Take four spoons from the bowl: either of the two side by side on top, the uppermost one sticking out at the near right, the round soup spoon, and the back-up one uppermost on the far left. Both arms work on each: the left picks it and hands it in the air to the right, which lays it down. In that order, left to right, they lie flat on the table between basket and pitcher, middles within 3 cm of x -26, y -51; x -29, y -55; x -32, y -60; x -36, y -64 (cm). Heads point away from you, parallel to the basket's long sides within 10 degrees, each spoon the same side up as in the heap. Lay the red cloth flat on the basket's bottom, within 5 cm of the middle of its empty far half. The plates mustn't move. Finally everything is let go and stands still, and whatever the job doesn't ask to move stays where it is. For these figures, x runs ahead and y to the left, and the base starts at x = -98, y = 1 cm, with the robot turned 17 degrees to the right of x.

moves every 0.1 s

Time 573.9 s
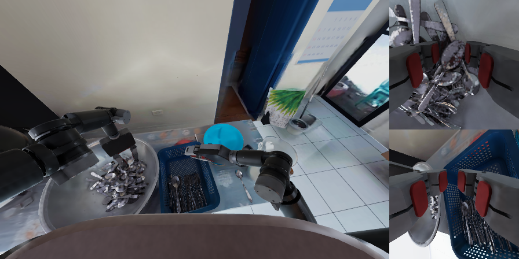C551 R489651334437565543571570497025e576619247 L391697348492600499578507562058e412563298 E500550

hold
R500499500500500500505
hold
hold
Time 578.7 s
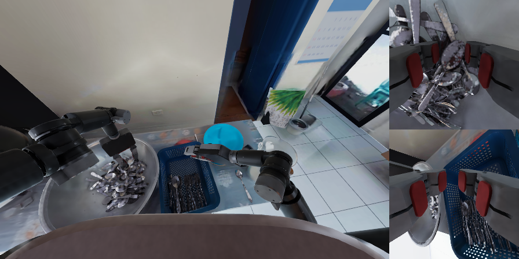C551 R489651334437565543571570498026e576619247 L391697348492600499578507562058e412563298 E500550

hold
R500500500500500500505
hold
L500497500
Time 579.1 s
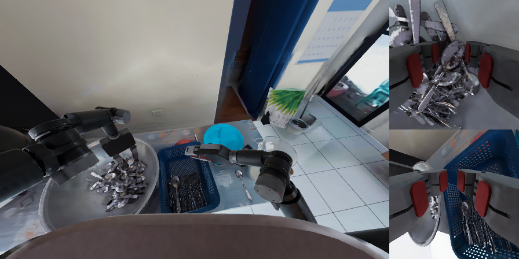C551 R489651334437565543571570498025e576619247 L391697348492600499578507562059e411563298 E500550

L500495500
L502496502498500503506
L503496503496500505507
L502499503496501505500
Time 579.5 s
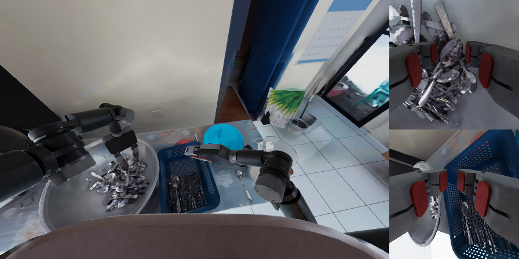C551 R489651334437565543571570498027e576620247 L393695348488599495577513563062e408566299 E500550

R501499500500500500505 L500501502496501505500
L499501501499501504500
L501503502497500502500
Re487522515 L501501502497500501500e501521502
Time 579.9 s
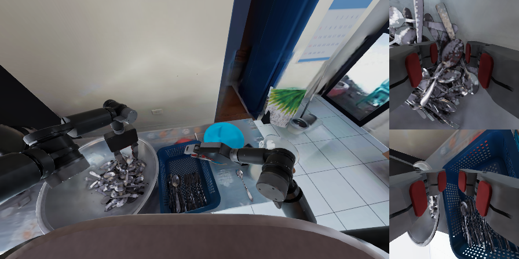C551 R490649336437566542571570498030e576620251 L392692349482598493577518562063e403571300 E500550

Re489518512 L501503502e501518501
R500496500e493510509 L505504502
R500496500 L500502502
R500494500500500500505e499495500 L500502502e500499500
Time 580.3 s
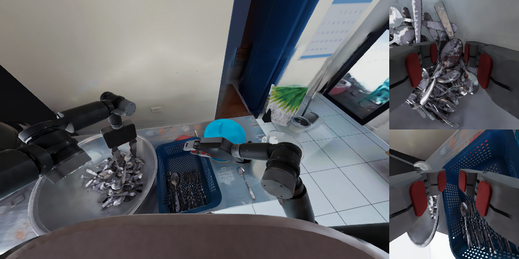C551 R490642332437565542571570498029e573618251 L393685345483598491576519562062e404568296 E500550

R501492499e500491498
R500492500e504489495 L497501502
R501494499500500500506e508485489 L502502501e503489498
R502493499e508482489 L498495499e496488499
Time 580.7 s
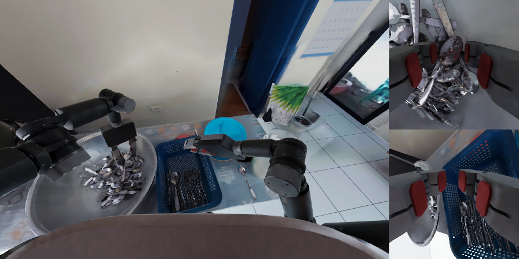C551 R496638334437565542571570498026e577616255 L399683348483598491577518562062e410566299 E500550

R500494499e508483488 L498497501e497491498
R500497499500500500505e510484487 L500497500e498492498
Re511485486 L500497501e498491498
Re510485487 L500497500e497491498
